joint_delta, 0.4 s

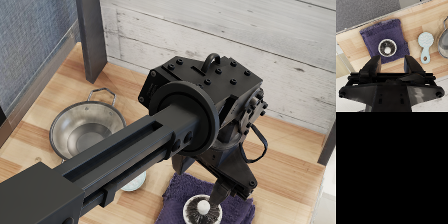R joints -11 -3 31 9 62 2, 257 -31 116, 3 11 -99, 30 95 11, 41. Camera -9 -109 599, 54 24 -80, 41 -91 0

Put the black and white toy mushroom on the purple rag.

done
